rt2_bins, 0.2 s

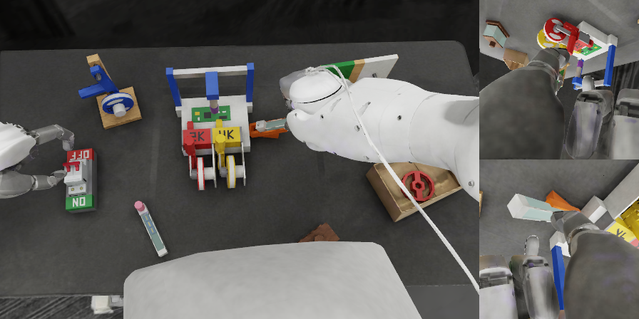R 550 -84 106, 0 -5 -100, -99 12 0, 28, tips -40 -75 199, -37 -109 196, -16 -72 106, 1 -77 95, 21 -84 84. L 403 314 229, 18 -38 -91, 95 -16 26, 33, tips -45 74 198, -44 116 198, -17 71 106, 1 78 96, 18 81 87. Camera 158 26 840, 37 0 -93, -1 -100 0

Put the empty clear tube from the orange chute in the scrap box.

0 127 126 118 128 128 128 174 128 128 128 128 128 128 128 128 128 128 128 128 128 128 128 128 128 128 128 128 128 164 128 128 128 128 128 128 128 128 128 128 128 128 128 128 128
